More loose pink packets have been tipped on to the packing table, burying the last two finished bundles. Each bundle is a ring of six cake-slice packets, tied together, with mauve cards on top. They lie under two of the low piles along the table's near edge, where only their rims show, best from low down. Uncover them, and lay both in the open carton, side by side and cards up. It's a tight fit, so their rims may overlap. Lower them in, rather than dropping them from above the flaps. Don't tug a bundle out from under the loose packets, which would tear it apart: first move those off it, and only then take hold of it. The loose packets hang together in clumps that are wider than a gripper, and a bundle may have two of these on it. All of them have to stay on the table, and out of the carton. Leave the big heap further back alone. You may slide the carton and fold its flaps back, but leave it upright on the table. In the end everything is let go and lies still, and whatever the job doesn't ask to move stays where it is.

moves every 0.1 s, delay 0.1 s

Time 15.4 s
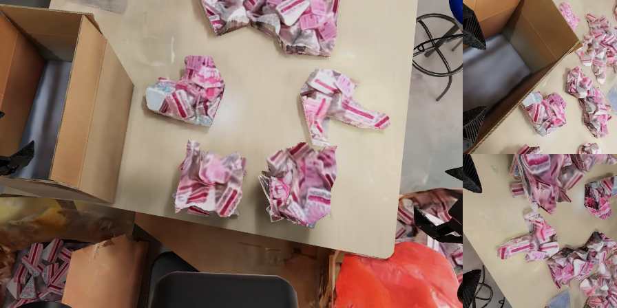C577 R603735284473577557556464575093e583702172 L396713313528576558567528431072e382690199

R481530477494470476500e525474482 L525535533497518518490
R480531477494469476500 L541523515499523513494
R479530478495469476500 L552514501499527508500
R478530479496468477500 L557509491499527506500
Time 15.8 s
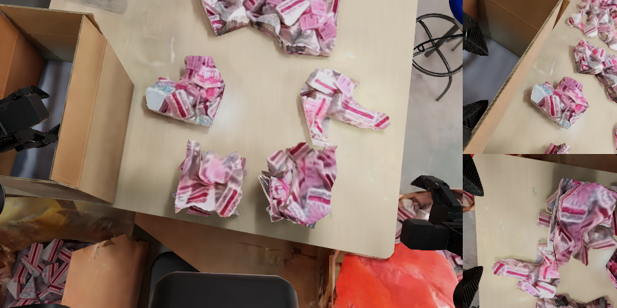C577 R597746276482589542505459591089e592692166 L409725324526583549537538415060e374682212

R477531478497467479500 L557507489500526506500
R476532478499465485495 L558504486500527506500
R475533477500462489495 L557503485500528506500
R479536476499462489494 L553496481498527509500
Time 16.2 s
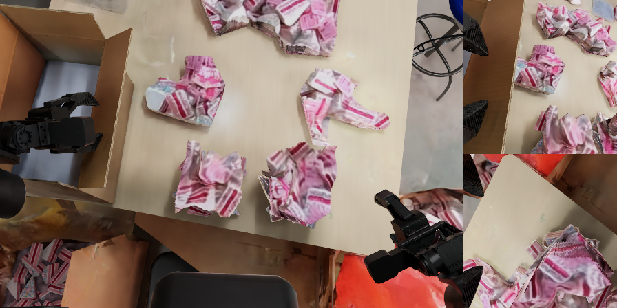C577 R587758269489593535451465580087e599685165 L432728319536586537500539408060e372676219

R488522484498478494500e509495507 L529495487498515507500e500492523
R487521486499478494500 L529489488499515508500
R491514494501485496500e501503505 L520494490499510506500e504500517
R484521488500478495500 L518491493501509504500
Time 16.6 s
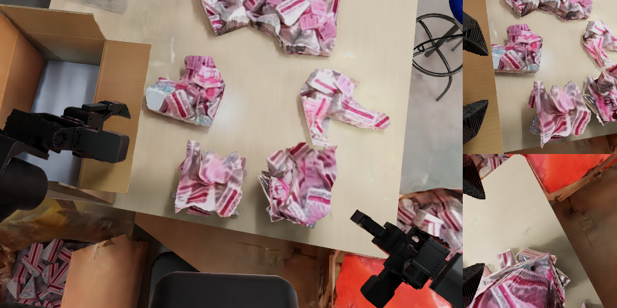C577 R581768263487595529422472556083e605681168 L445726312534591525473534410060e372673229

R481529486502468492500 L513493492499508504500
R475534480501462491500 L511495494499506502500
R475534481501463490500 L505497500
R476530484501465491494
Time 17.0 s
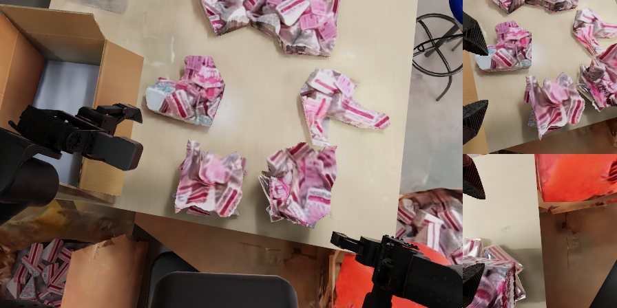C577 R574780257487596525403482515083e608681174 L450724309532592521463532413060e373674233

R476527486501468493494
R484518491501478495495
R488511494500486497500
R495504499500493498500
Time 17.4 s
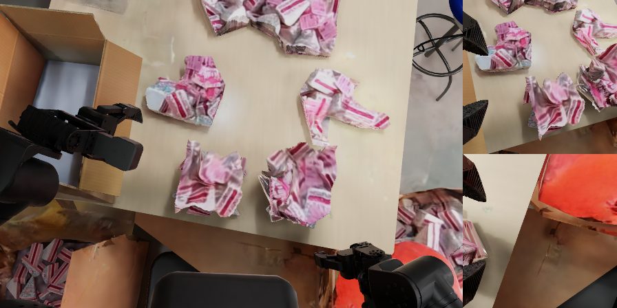C577 R567790251487597521403492478077e611682181 L450724309532592521463532413060e373674233

R497501501
hold
hold
hold
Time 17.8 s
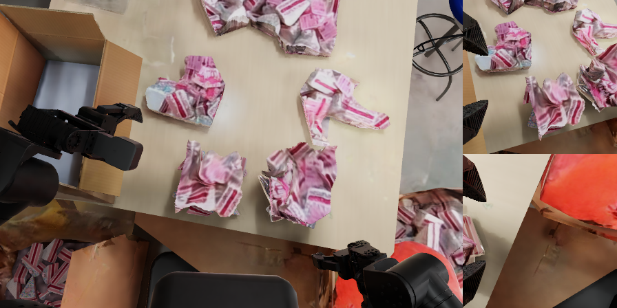C577 R566791251487597520404493474077e610683183 L450724309532592521463533413060e373674233

hold
R495504504502500501500
R490508508504501502500
R478516515507501504500
R470522522510500505500
R469518525508500505500
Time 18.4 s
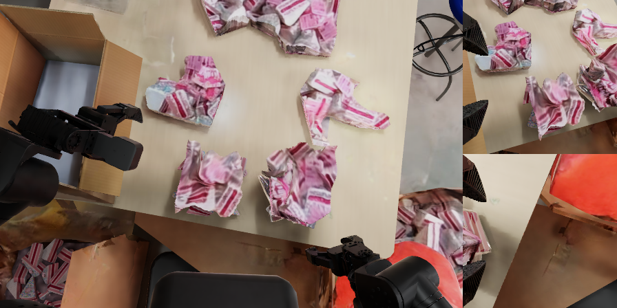C577 R563794255486595527404493474077e608686182 L450724309532592521463533413060e373674233

R473512527507501504500
R478504534507501502500
R480502532506501502500
R481499536504500501500
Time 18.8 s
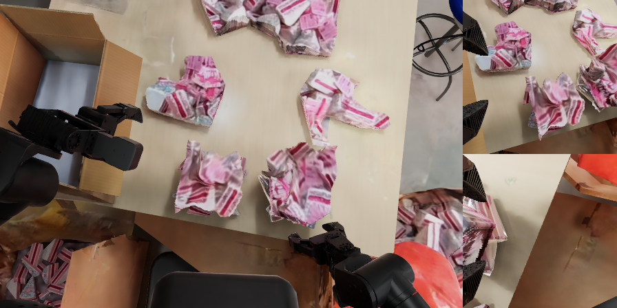C577 R551800267481591538404491473077e601695185 L450724309532592521463533413060e373674233

R481498536
R480496540
R480495541
R480494542
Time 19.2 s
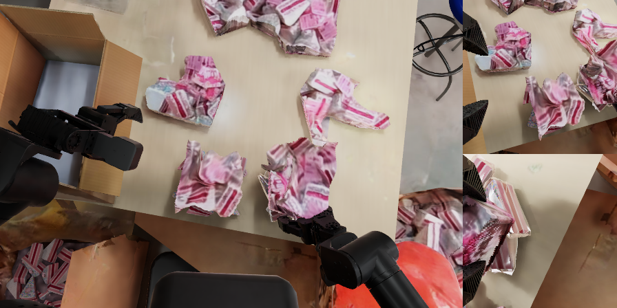C577 R545800280481590538404492473077e594702194 L450724309532592521463533413060e373674233

R480494542
R481496541502501500500
R482497541
R486497541e484504537
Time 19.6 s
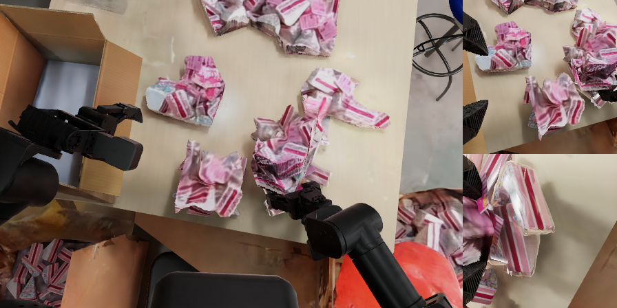C577 R537799295481590540404492473077e587707206 L450724309532592521463533413060e373674233

R489497543500500499500
R493496546
R494496545
R496499543
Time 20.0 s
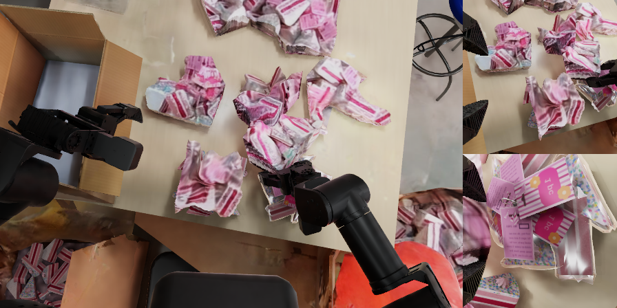C577 R534799310482591539404492473077e580708220 L450724309532592521463533413060e373674233

R496501543500500500500
R496505540
R496508539
R497509530
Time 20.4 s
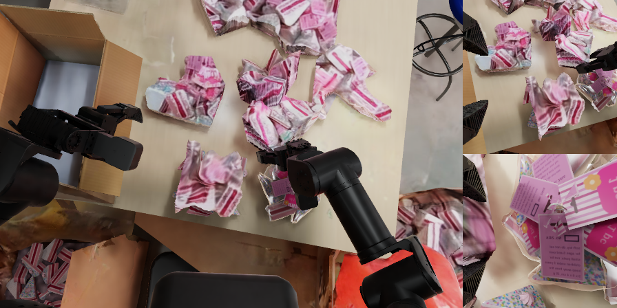C577 R532802324482591538404492473077e574705234 L450724309532592521463533413060e373674233

R498507524
R498502515
R499498507
R500498503e504497503
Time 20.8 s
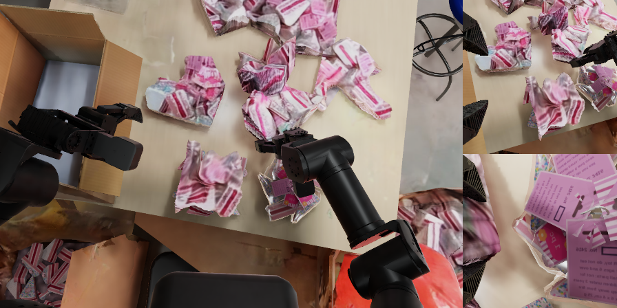C577 R532805331482591538404492473077e569703241 L450724309532592521463533413060e373674233

R500499502
R502499503
R502498503
R501499502
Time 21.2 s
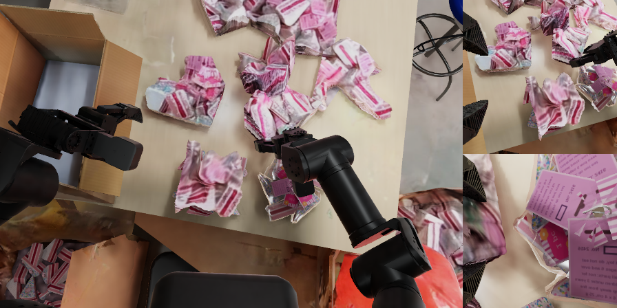C577 R532805331482591538404493473077e569703242 L450724309532592521463533413060e373674233

hold
hold
hold
hold
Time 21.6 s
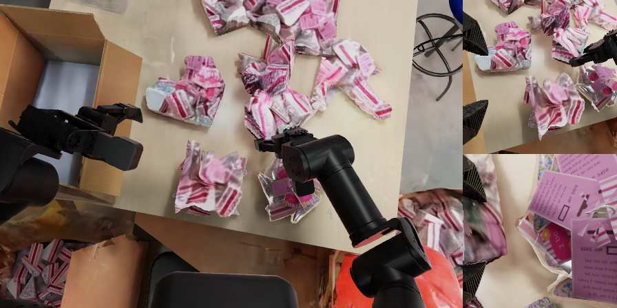C577 R532805332482591538404492473077e569702242 L450724309532592521463533413060e373674233

hold
R500508501
R499515502
R497524502
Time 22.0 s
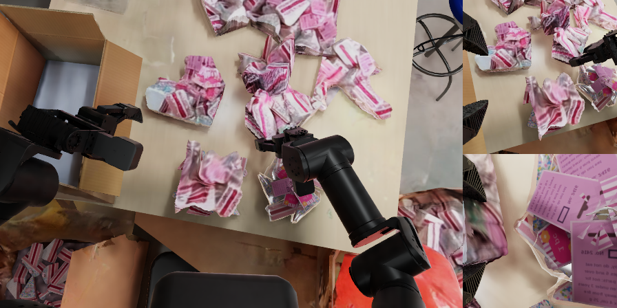C577 R532807332482590539404492473077e568702242 L450724309532592521463533413060e373674233

R496528503
R499508496500500500511
R502485489500501500511
R508465483499503503510
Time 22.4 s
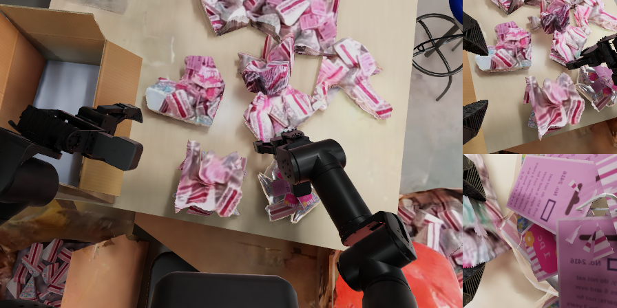C577 R532812332483590539404493474081e565702244 L450724309532592521463533413060e373674233

R514458476498505505505e547502471
R517463479499506506500e541499474
R519474480498505505500
R520483477491511510494
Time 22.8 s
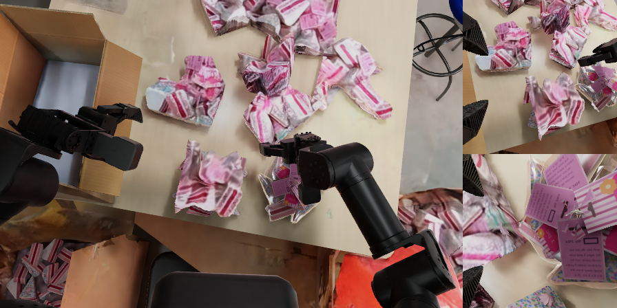C577 R536796325479590539403486481088e580703234 L450724309532592521463533413060e373674233

R522484476486516516494
R531486475482521521488
R538489471480524523490
R535495475482522518490
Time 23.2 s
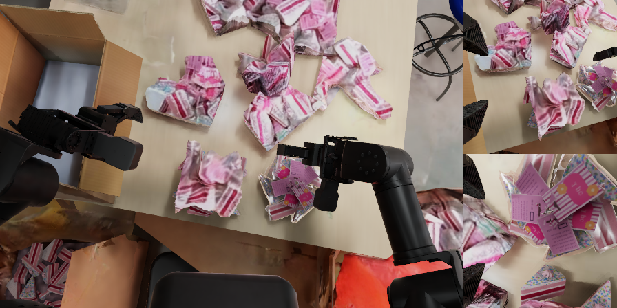C577 R544789315463589527409460509080e586702229 L450724309532592521463533413060e373674233

R528500480485519514494
R519502484485524511494
R518503485483530508500
R513506483482533509494
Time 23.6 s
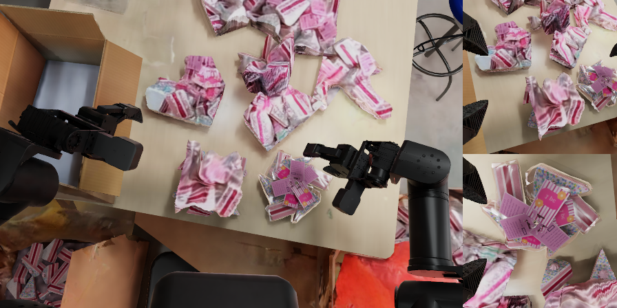C577 R556787309456587522427451547072e587703225 L450724309532592521463533413060e373674233

R513508481481535510500
R515509481480536510494
R514508482480535510500e485512473
R514507483481535510495e486510475
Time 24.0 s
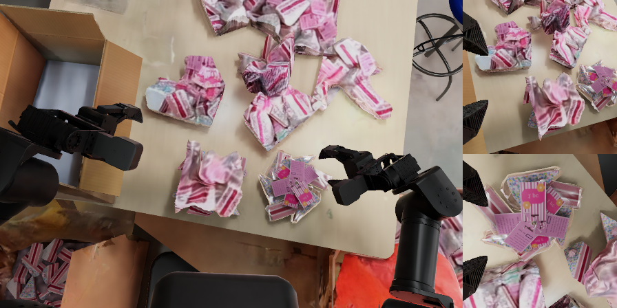C577 R563789303455587520468463587066e580709215 L450724309532592521463533413060e373674233

R516508482481534508500
R514507484482532508495
R511505488484530508500
R508503492489521506500e497502491
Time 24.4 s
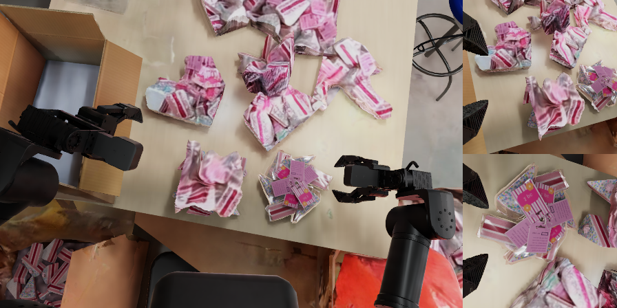C577 R570792298455587519512485598062e574712209 L450724309532592521463533413060e373674233

R504502495494513504500e507499491
R504502495497505500500
R500502497
R498501498
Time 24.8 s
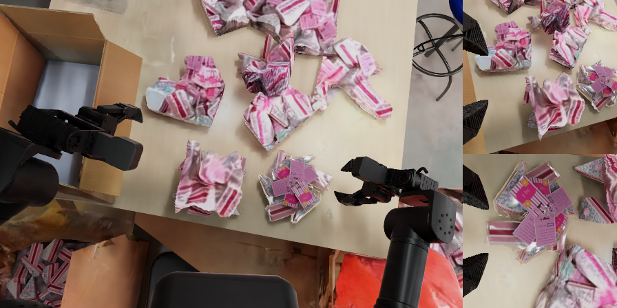C577 R572793296454587519535497594060e573713206 L450724309532592521463533413060e373674233

R499501498
R499501498
R499501499
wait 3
R497505501
R494511503500499500500
R488521506500498501500
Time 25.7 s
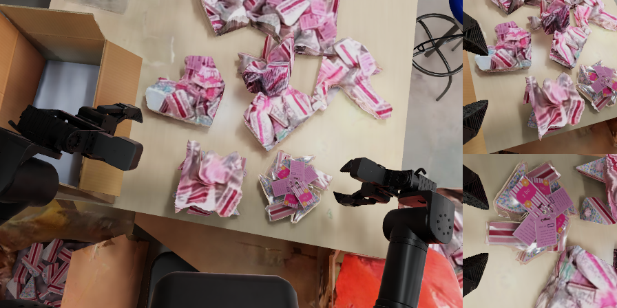C577 R572794295454587519534497594060e573713207 L450724309532592521463533413060e373674233

R484527511e507496516
R484527509e507496516
R489525506
R489524506
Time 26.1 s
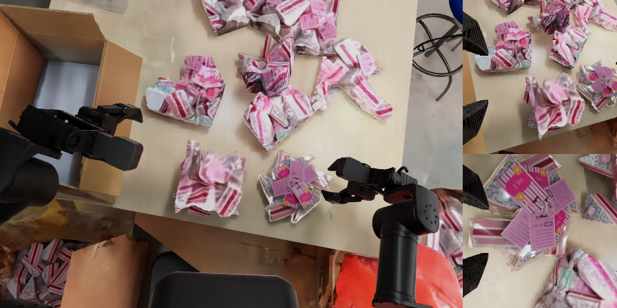C577 R566805298453586519533497594060e574712212 L450724309532592521463533413060e373674233

R487523507
R488518506
R491513505
R495506504501500500460e505497507
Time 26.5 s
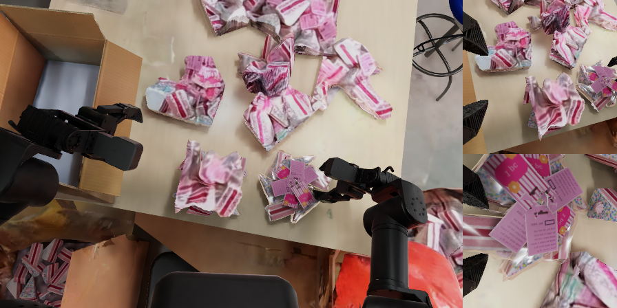C577 R562813300453586519533497594060e573711218 L450724309532592521463533413060e373674233

R498502502501500500460e507497502
R503500500500499499460
R503501499499499499465
R502501499499500499468
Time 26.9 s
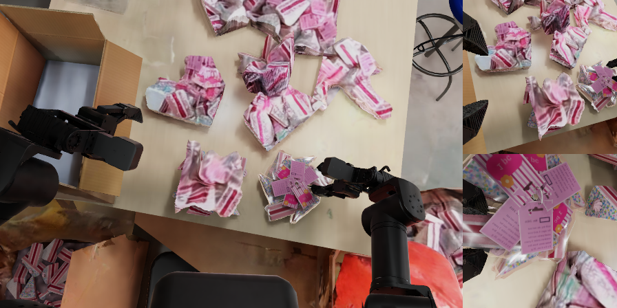C577 R560814301453586520533496594034e575710220 L450724309532592521463533413060e373674233

R502501499499500500468
R502501499500500500468
R502500499
hold
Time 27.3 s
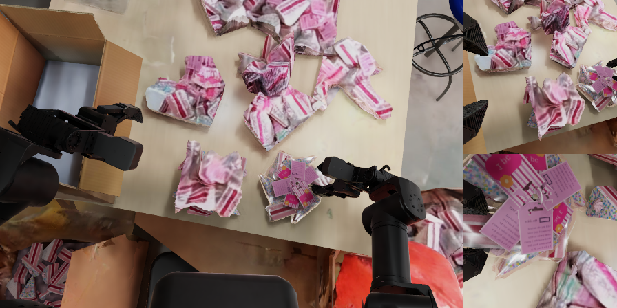C577 R560814301453586520532496595033e575710220 L450724309532592521463533413060e373674233

hold
hold
hold
R500492500
R500484500
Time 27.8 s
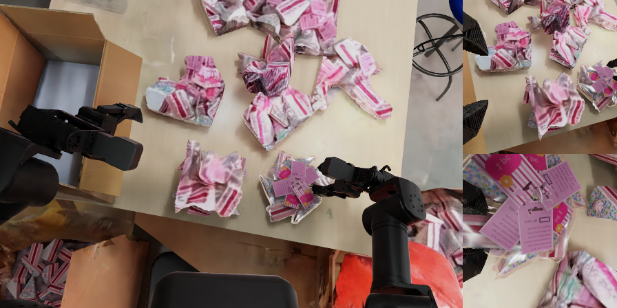C577 R561814301453586519532497595033e575710219 L450724309532592521463533413060e373674233

R498466503
R498453504
R496445505502499500490
R494443505502498499490e510499480
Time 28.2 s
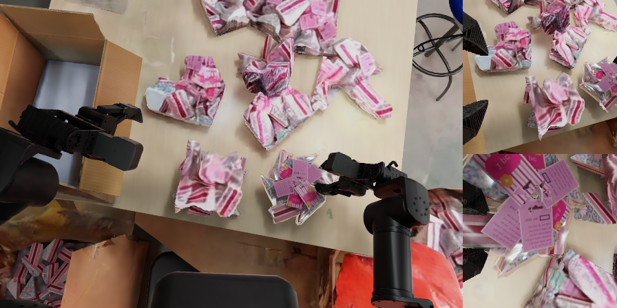C577 R561801300454587518532498595033e575712211 L450724309532592521463533413060e373674233

R492438507503497498490e512497485 L507502497501502502500
R490436506503495496490 L514505494501504503500
R484437508504495496490 L533510485501510504507
R478437510504495497490 L545514479502514506507
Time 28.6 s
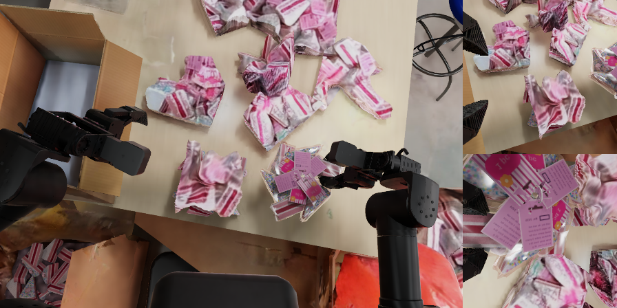C577 R559777302457589517529496596033e578711207 L453726308529593521458532415061e376677235

R464447512504493496490e506496514 L559518472502518508513
R451456517506492495490e504496522 L564519471502520509510
R441472515505490495490 L563518472501519508512
R436482516505491495490 L556517475501518507508
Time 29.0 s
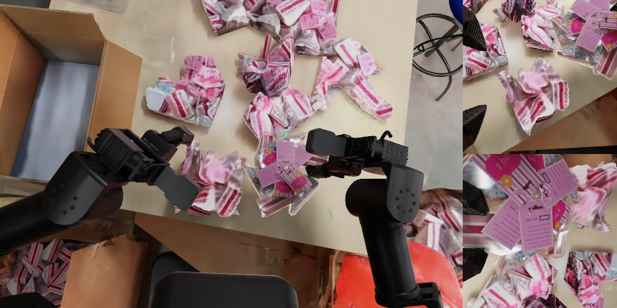C577 R545760305462591517521490597032e579710211 L475733298522596518436528429073e388688245

R434488515505491496490 L540512482501513505507
R434489515505491497490e485496534 L525508488501508503500e517500518
R452492511503494498490e495493530 L511504495500503502500e505492515
R470492509503495497490 L503500499
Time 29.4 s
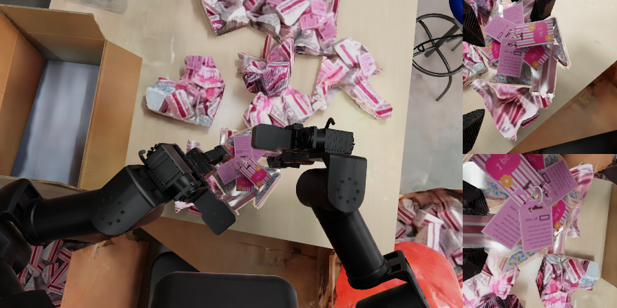C577 R521757310466592518510485598032e572711221 L489737291518597516424524440081e399693252

R487495507502498499490
R492496503
R497497502
R498497503
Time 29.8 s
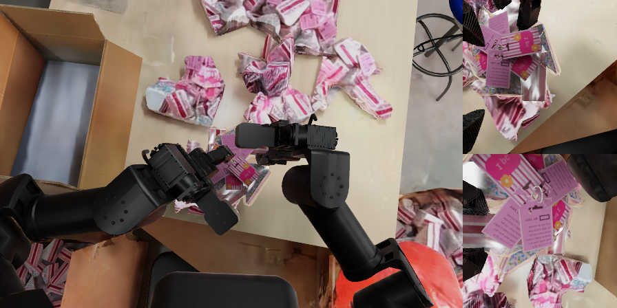C577 R517756312467593518507484598032e571710226 L489737292518597516423524440081e399691254

R498497503
R498496502
R498497502
R499498502
R499498501
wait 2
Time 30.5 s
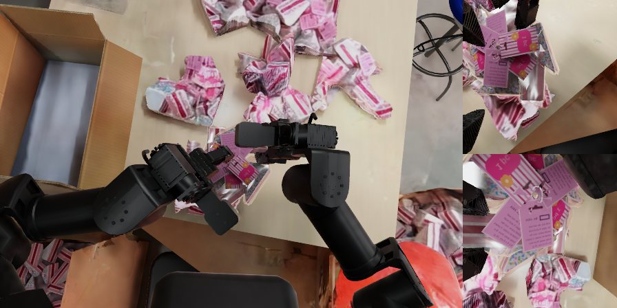C577 R516755312467593518507483598032e571710226 L489737291518597516423524440081e400692254

hold
L502507500500500499500
L505513500
L507527499498500498500
L511536499497500496500e501505495
L508538499497499498500e503505496
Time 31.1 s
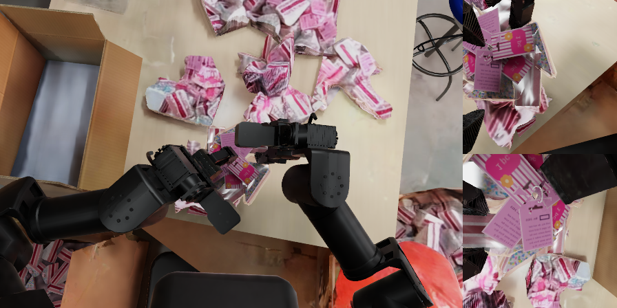C577 R516755312467593518507483598032e571710226 L492744292521596516424526440081e400693253

L505534501
L506531502
L506531502
L504525502
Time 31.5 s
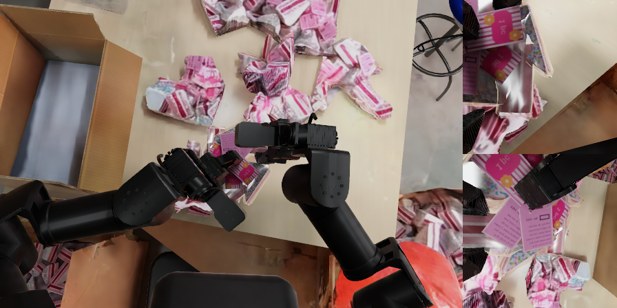C577 R516755312467593518507483598032e571710226 L495757293522596514425526439081e402695252

L503520501
L502511501500500500460
L500505499500500500460
L500501499500500500460
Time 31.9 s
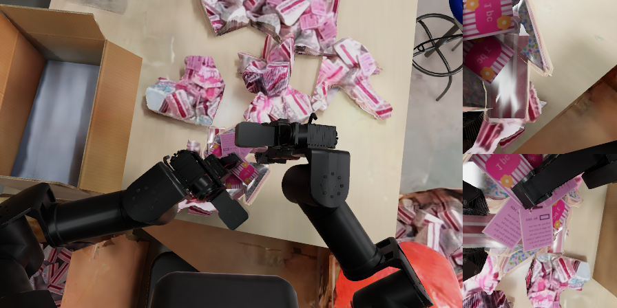C577 R516755312467593519507483598032e571710226 L496763293522597514425526439067e404697251

L500500500500500500460
L500500500500500500460
L500500500500500500460
L500500500500500500460
